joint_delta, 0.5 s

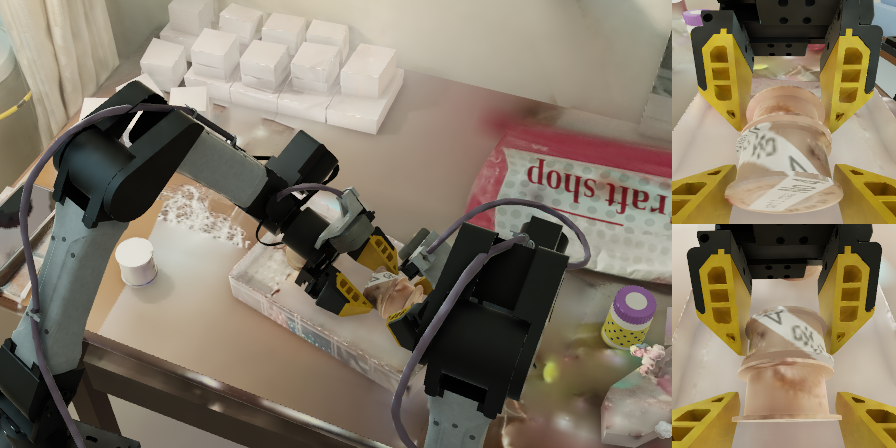R joints -4 98 45 -24 -52 -72, 303 -120 57, 20 78 -60, 97 -26 -1, 57. L joints -23 124 68 -9 71 62, 316 -73 53, -24 -92 -31, -97 24 3, 56. Camera -385 -273 1052, 60 22 -77, 34 -94 0

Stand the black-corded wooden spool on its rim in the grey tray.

R500500500500501500526 L497498498496492503528
